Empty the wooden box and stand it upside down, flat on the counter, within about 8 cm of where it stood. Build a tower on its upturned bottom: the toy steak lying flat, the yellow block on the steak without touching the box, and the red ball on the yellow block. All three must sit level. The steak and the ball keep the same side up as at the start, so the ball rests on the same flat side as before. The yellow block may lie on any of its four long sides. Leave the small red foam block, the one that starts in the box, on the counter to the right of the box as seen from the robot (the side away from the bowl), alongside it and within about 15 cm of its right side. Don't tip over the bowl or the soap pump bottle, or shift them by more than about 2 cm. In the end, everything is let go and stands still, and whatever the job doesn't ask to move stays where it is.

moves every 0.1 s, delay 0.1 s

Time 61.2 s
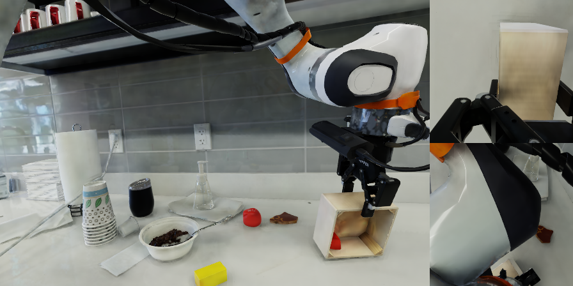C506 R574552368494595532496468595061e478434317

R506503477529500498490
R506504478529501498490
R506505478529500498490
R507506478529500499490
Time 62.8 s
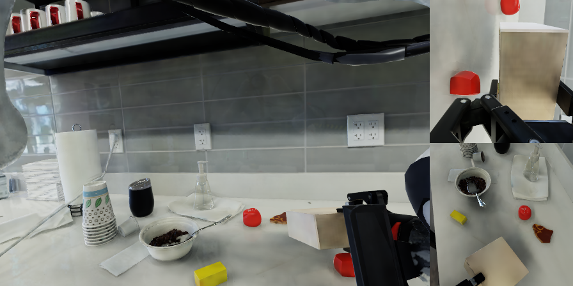C506 R556554357489531594500405531061e490438294

R471497516500505496490
R470500516499505496490
R473502514498505496490
R472506515498506496490
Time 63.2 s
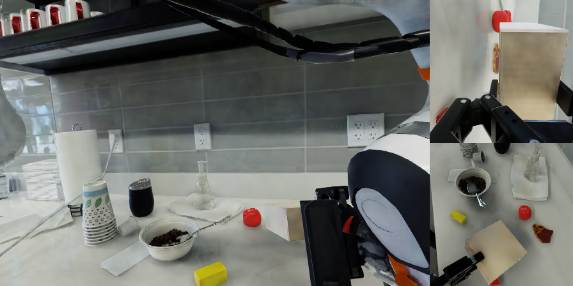C506 R544553363488529595500404529061e485434296

R474509515498506496490
R477511514498506496490
R483516511498505496490
R491519507498505496490
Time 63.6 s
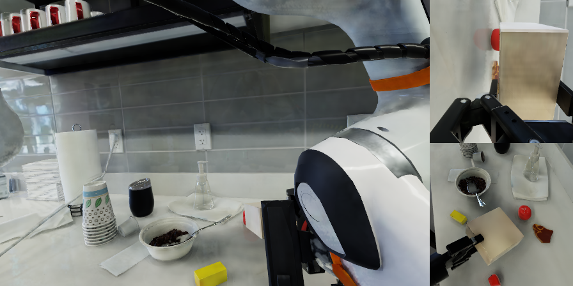C506 R533555368489529595500404529061e482432298

R498519505498505496490
R504517502498505496490
R509518501498505497490
R511520500498505497490
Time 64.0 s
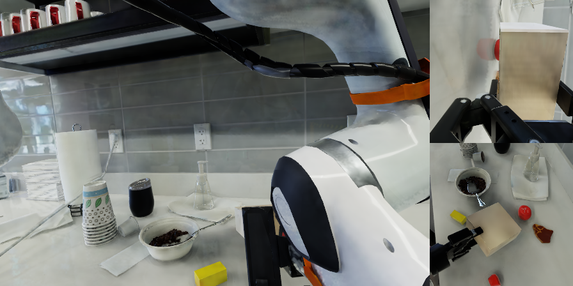C506 R529558369489529595500404529061e482432299

R513521499498505497490
R513522499498505497490
R513522499498505497490
R514522500498505497490
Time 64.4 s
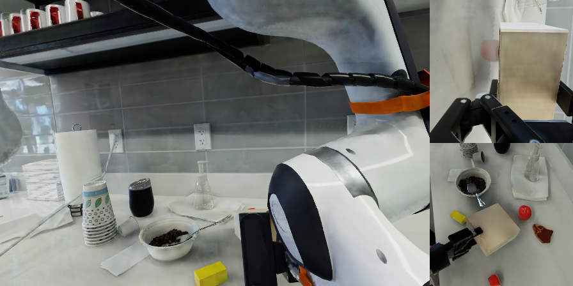C506 R528561369490529595500404529061e483433299

R515520500498504497490
R515517500498504497490
R517515500498504497490
R518513500498504496490
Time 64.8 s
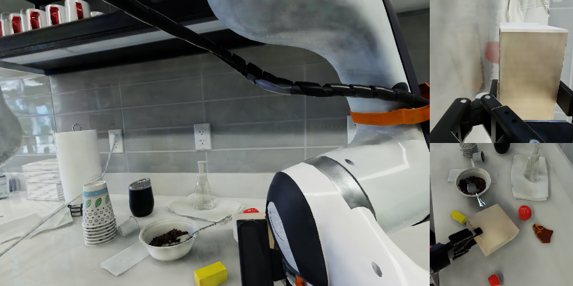C506 R527563369490529595500404529061e485434299

R518512500498504496490
R518512500498504497490
R514511500499503498490
R509508500
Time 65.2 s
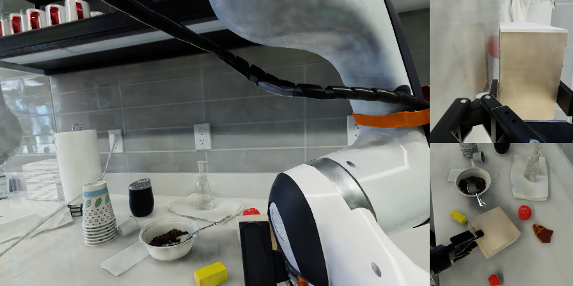C506 R530564369493530595499405530061e486435300

R505506499
R502502499
hold
hold
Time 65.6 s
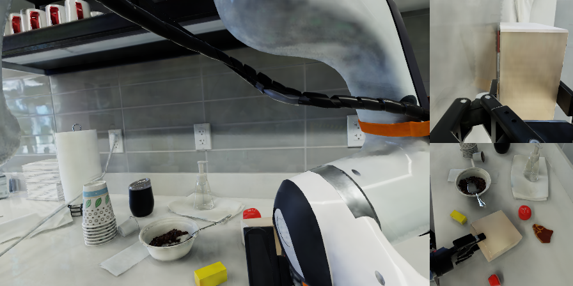C506 R532566369494531595498405531061e487436300

hold
R499499499
R499499499
R499499499
R499499499
R499499499
R499499499
R499499499
R499500500497500500490
R499502501495500500490
R499504501493500500490
R499506502491501500490
R498508502489501500490
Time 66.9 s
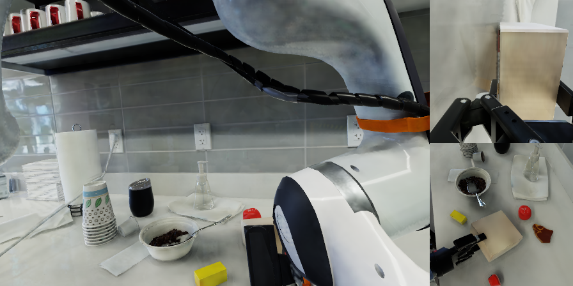C506 R532566370494533594497405533061e486435301

R497510501488501500490
R497513500487501500514
R496516499486501500505
R496518498486501500505
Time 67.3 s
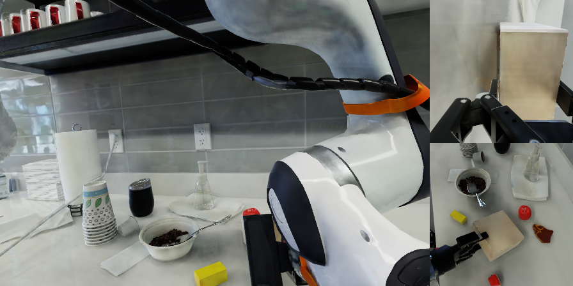C506 R533566371495540591497409540067e483433303

R495514500488500500500
R497504495492500500518
R499498488495500500518
R499496480497500500515
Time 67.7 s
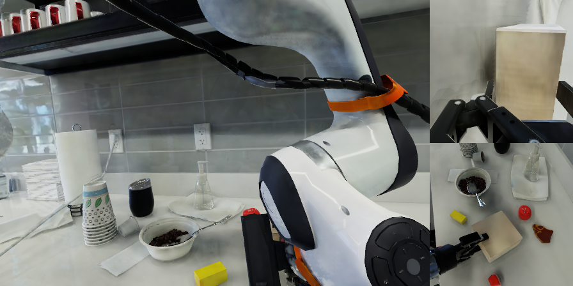C506 R532570370495549587498413549077e481433304

R498495474498499500506
R494484478
R491472484
R490454492499497500500
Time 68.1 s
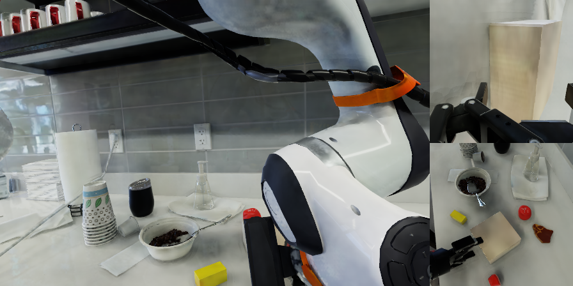C506 R533569363497551586498414551084e478430303

R489440496498496500500
R494445508491493497500
R498455518485490495500
R503474531480489493500
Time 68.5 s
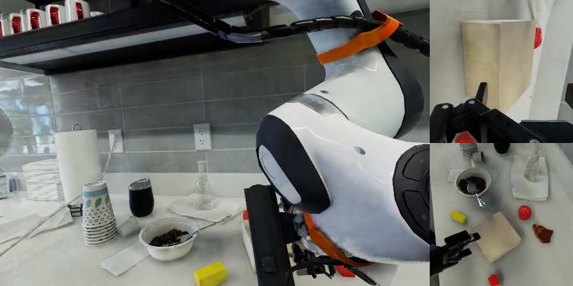C506 R534555364494555584495416554084e468424301

R506489541479488493500
R510498540481489494500
R514504540481490494500
R518507539480490493500
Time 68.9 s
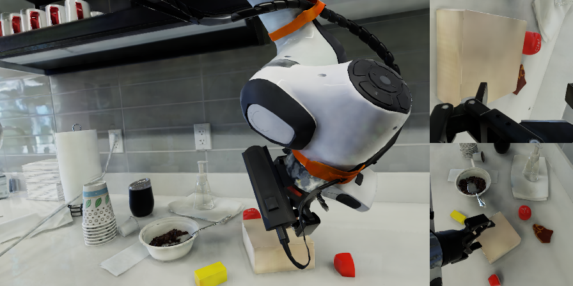C506 R535550376490570571483429568084e462422305

R518508534483491494500
R519509538483491494500
R521510541482490493500
R520510536484491494500
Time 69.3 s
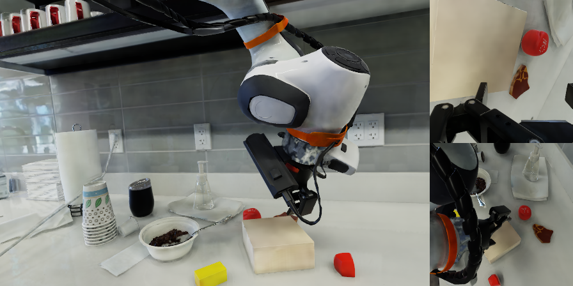C506 R538550386489582557473443577084e463424310

R521509541483491493500
R522510542482491493500
R522510536484492494500
R523513539483492493500
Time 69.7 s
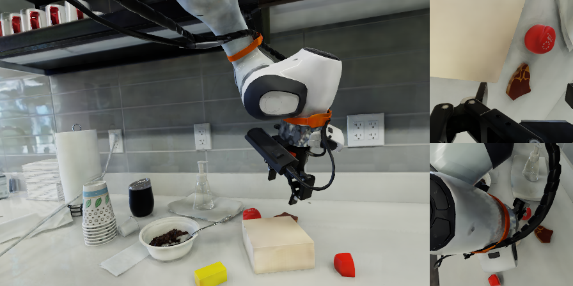C506 R541551398489590541463458583084e466427317

R525516540482491493500
R522516533484492494500
R521521534484491495500
R521527534482490495500
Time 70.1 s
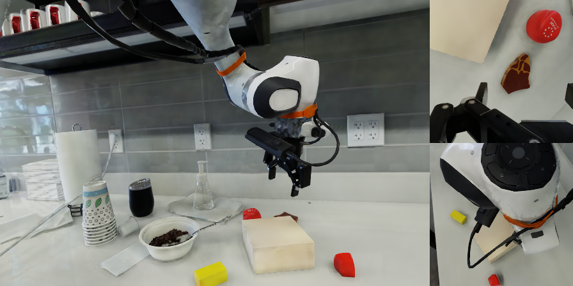C506 R545553408494596527454473585084e470433325

R521527529483491496500
R521532531482491495500
R521536530481491494500
R518530522484493496500
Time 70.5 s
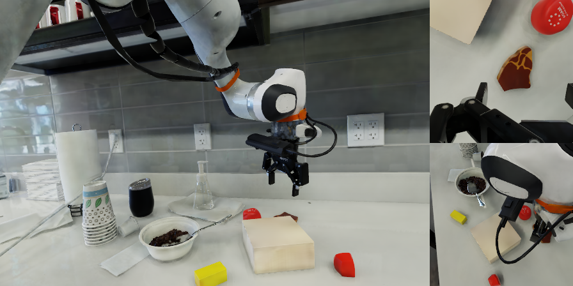C506 R549561418498600509445491583084e473442336

R516530517488495497500
R515529511491496498500
R514529504494497498500
R511528501495498499500
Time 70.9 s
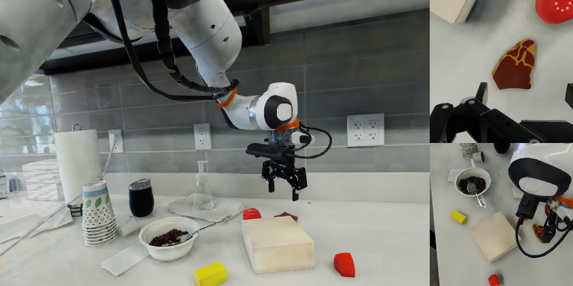C506 R551567422499600503443497582084e475449343

R509526499496498499500
R508519500497499499500
R507516500497499499500
R507515500
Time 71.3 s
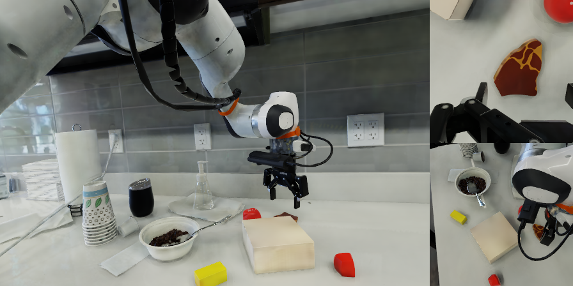C506 R551572422499600502443498582084e477453345

R506515499
R506516498
R506517499
R506517499
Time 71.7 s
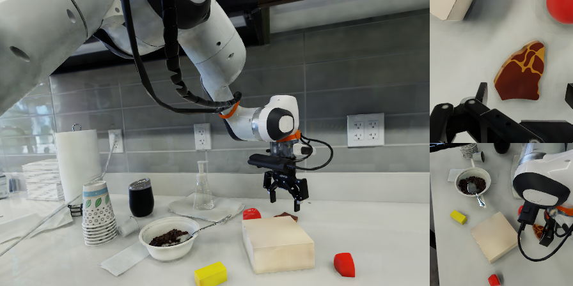C506 R551575421498600501443498582084e478454345

R507514500
R507511500
R507508500
R507507501
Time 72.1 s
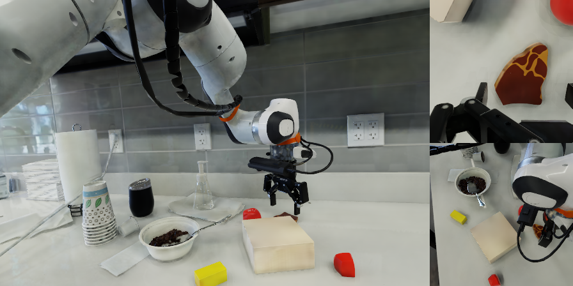C506 R551577421498600500443499582084e478455346

R507507500
R507507500
R506507500
R504505500
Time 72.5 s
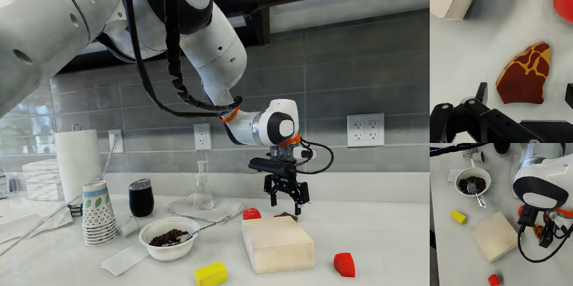C506 R552577421500600499442500582084e478456346

R503503501
hold
hold
hold
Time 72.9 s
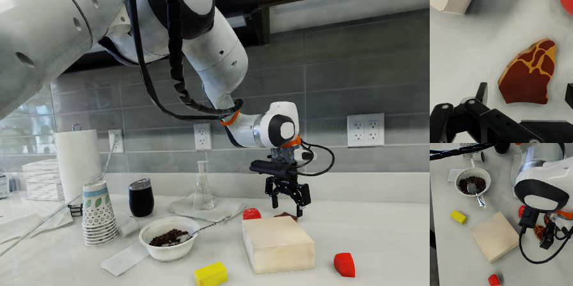C506 R553579421500600499442501581084e479457347

R498499500
R497499500
R497499499
R498499499
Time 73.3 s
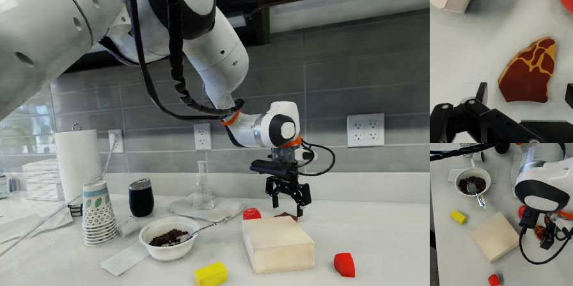C506 R553578422500600500442500582084e479457347

R498499499
R498499498
R499499498
R501505500
R503512502
R502515501
R502516502
R503512503
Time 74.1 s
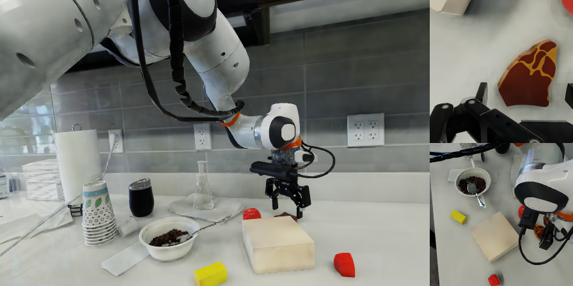C506 R552581421499600499442500582084e479458347

R504508504
R504505504501500499460
R504503504501500499460
R503503504501500499460
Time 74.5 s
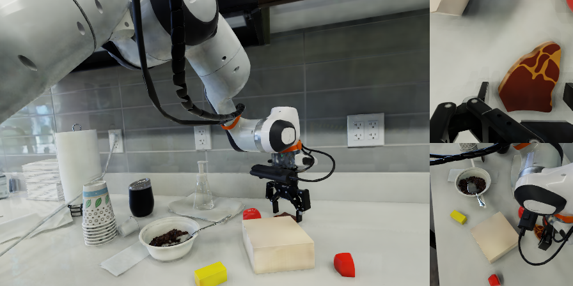C506 R553582421500600499442500582071e480459347

R502502503501500500460
R501502502500500500460
R500502500500500500460
R500502500500500500460
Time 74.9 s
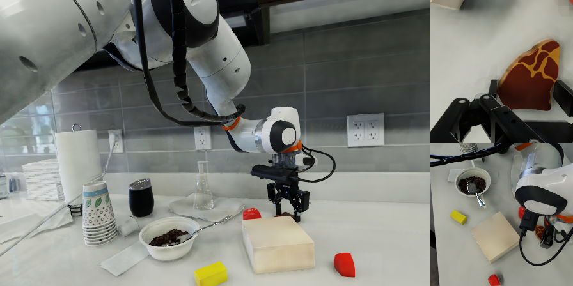C506 R554582422500600500442500582063e480459347

R499502499
R499502499
R499502499
R499502499
R496489495
R493477491
R488459480500502500490
R483441469500504500490
R477434454500506500490
R478445458499505501490
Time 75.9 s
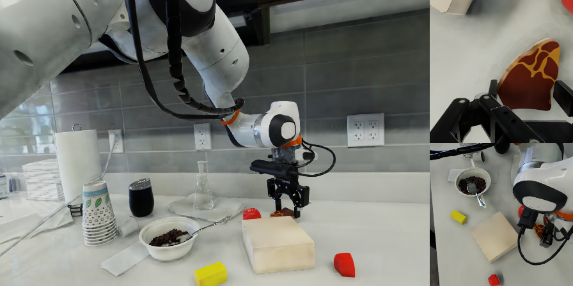C506 R553574419501600501444500583063e478453344

R473451450499505501490
R471465447499505501490
R469473442499505501490
R472479445499505500490
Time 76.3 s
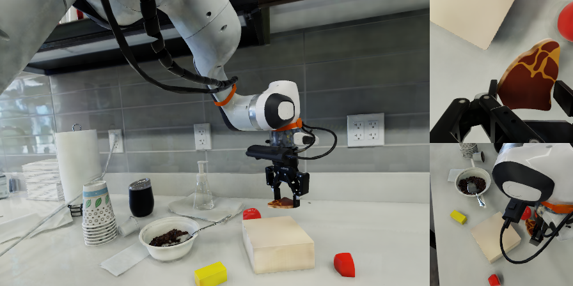C506 R548564408500600500448500585063e472441336

R472482445500505500490
R472484445500505500490
R473485448500505500490
R474487451500505500490
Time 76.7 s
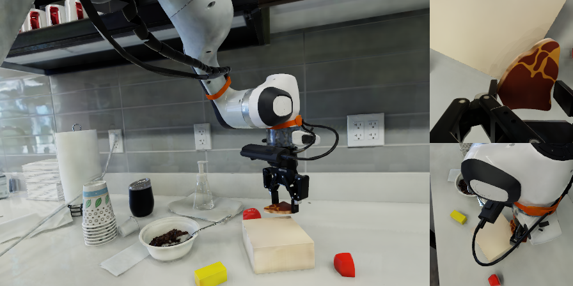C506 R542563393499600499452500588063e467433329

R476488456500504499490
R479489461500504499490
R481489467501503499490
R485489475
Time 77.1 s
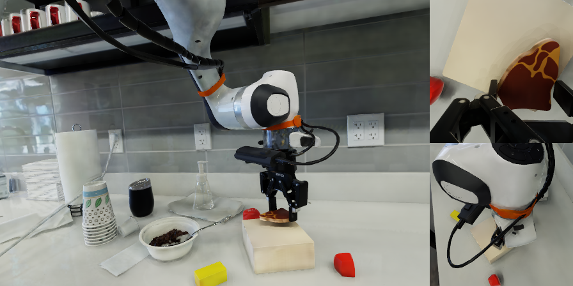C506 R538563385499600499455500589063e465430325

R488492480
R490495485
R492498487
R493499488
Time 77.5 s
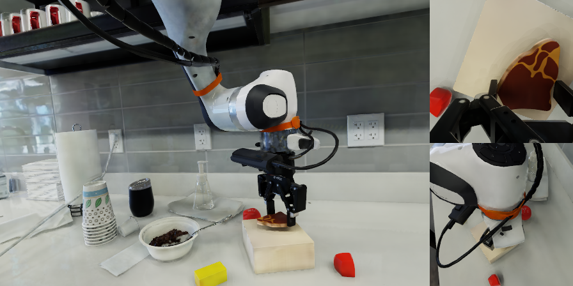C506 R536564382499600499456500590063e463428323

R494499488
R494500489
R495499490
R496498491
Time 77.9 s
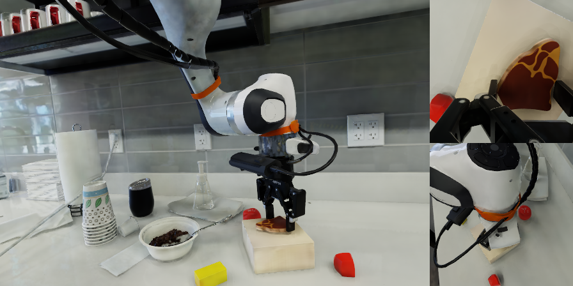C506 R535566380500600499456500590063e463428323

R497496493
R497495494
R497494494
R497494495
R497494495
R498494495
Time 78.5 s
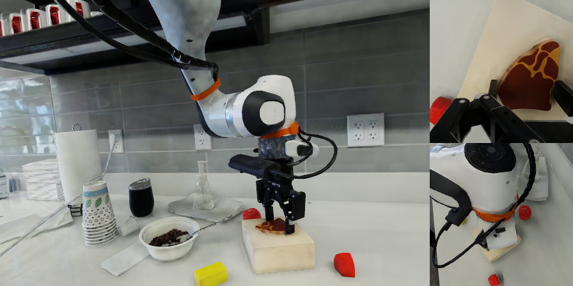C506 R535567379500600499456500590063e463428322

R498493495
R498494497
R498495498
R498498500
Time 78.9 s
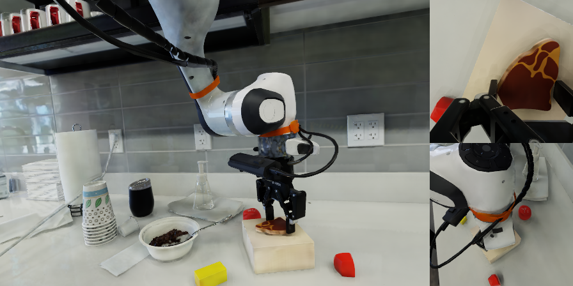C506 R535565378500600500456500590063e463427321

hold
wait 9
R501504502
R501507503
R502508504
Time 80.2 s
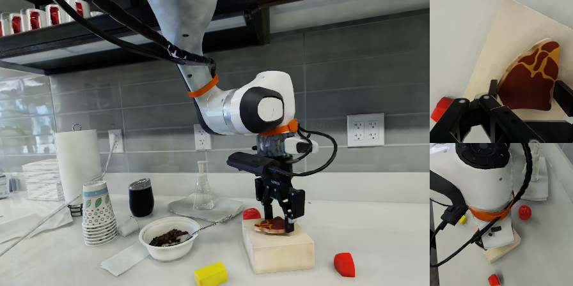C506 R534565378500600500456500590063e462427321

R503509505
R504506506
R504504506
R504502505501501499518
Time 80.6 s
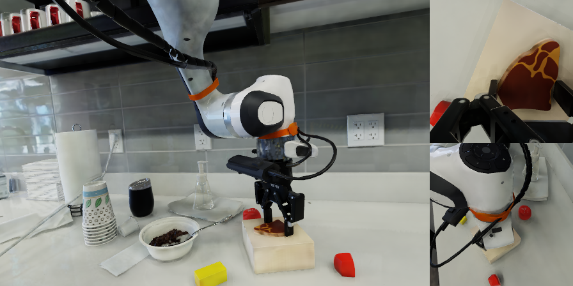C506 R534567378499600499455501589063e463427322

R503502505501501499518
R503502505501501500518
R503502504501501500512
R503502504
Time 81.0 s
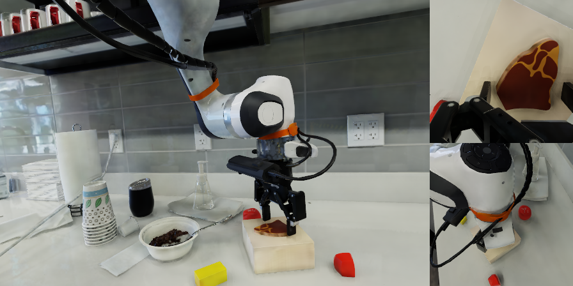C506 R534567379500600500456500590081e463428322

R502501503
R501501502
hold
hold
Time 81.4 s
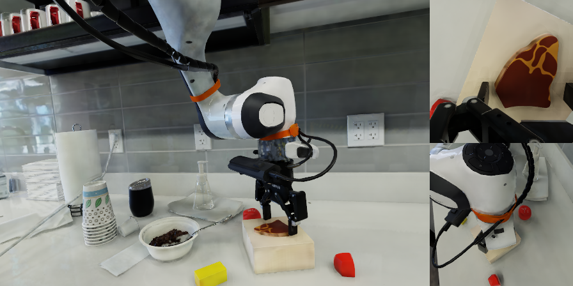C506 R535568380500600500456500590081e463428322

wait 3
R497486497
R494473494
R478460486
R461451476
R449454469498500501488
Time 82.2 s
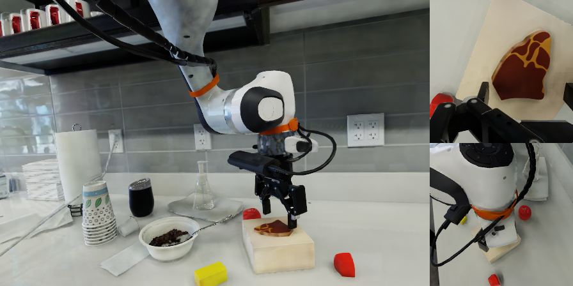C506 R532560379500600502456498590079e458424317

R444460464497501500488
R445468463497501500491
R445481463
R445491463
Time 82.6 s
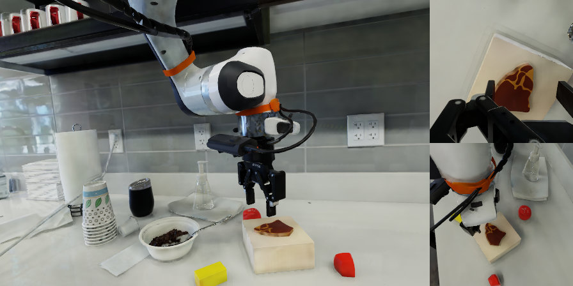C506 R520553374499600502456498590068e450419308

R453496468
R456506471
R460514473
R462521475
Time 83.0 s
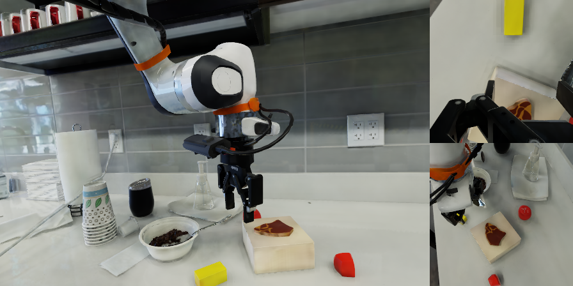C506 R508554367498600500456499590068e444417301

R465525476
R468524479
R473521482
R477517485
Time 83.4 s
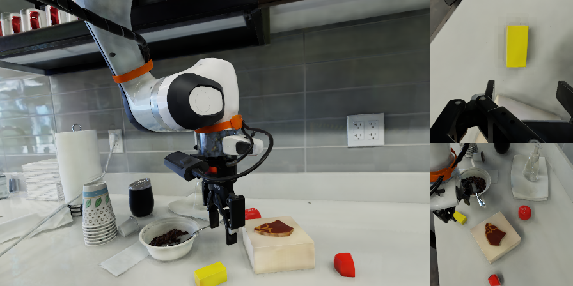C506 R499563362498600500456499590068e443417300

R484511489
R489511492500500498486
R492510494500500498486
R493511494499500498489
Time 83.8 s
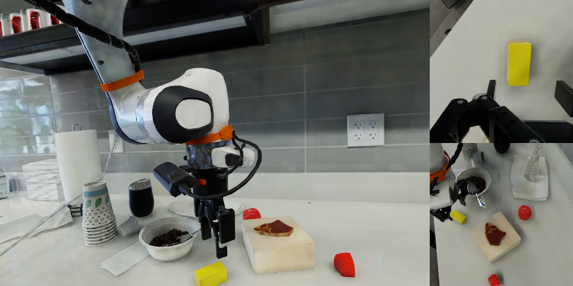C506 R496566360499600501456499590056e443417300

R493512495
R494512495
R494512496
R494512496
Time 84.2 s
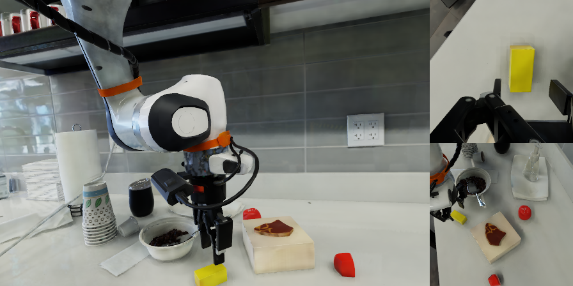C506 R495569359499600501456499590054e444417302

R494510496
R494507497
R495504498
R495502498
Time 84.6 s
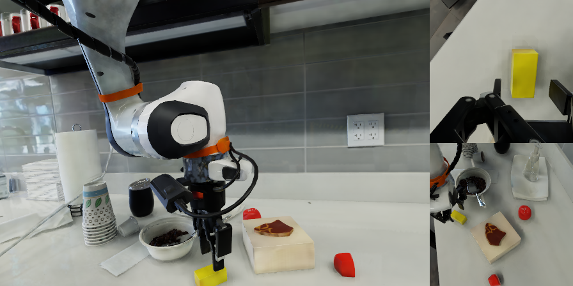C506 R495571358499600500456499590054e445418304

R495501498
R495501498
R496500498
R497500499
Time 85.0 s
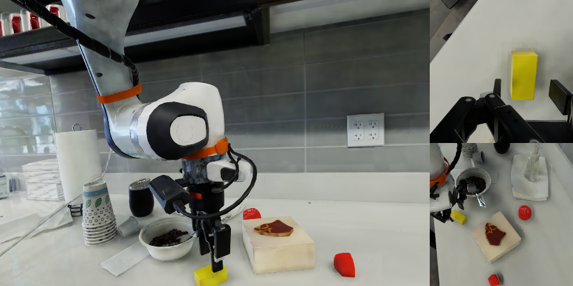C506 R494572358500600500456500590054e445418304

hold
hold
hold
R501498499
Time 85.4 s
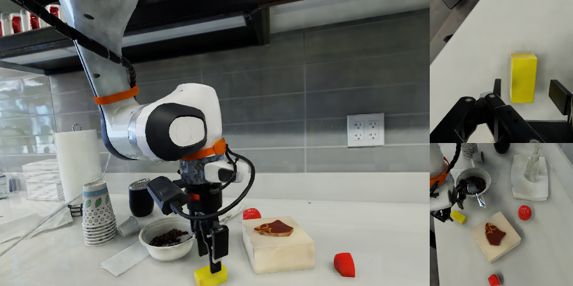C506 R493572358500600500456501590054e445418304

R501498499
R501498499
hold
hold
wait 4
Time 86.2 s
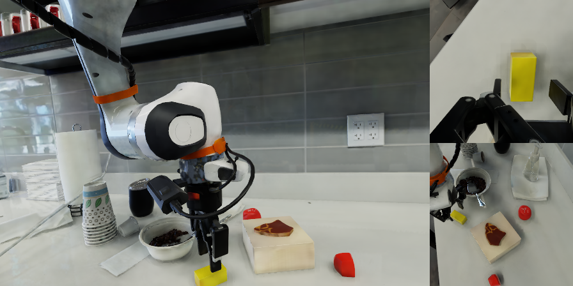C506 R493571358500600500456500590054e446418304

hold
R502508501
R503516503
R503522504
R503527504
R502527504
R501524504
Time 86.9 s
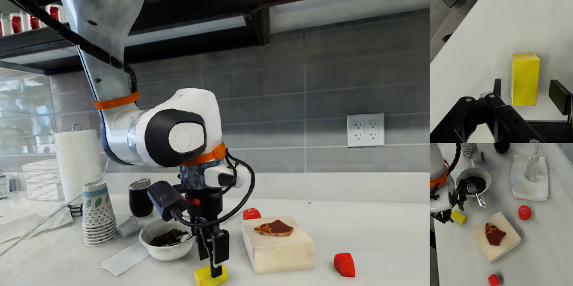C506 R494575358501600500456501590054e448419307

R502518505
R502512507
R502509508501499501460
R502507508501499501460
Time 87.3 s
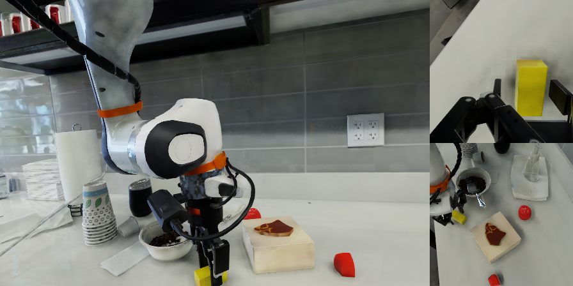C506 R494578357501600499456501590051e450420310

R502507508501500501460
R502507507500500501460
R501506506500500501467
R500506504500500500471
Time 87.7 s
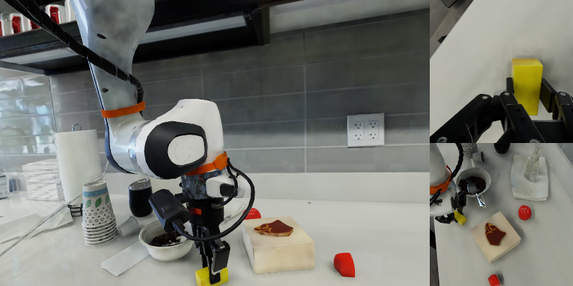C506 R494578359500600500456500590029e450420311

R499506501499500500471
R499506500499500500471
R499506500
R499506499
R498506499
R498506499
R496494496
R493481493
R498463495
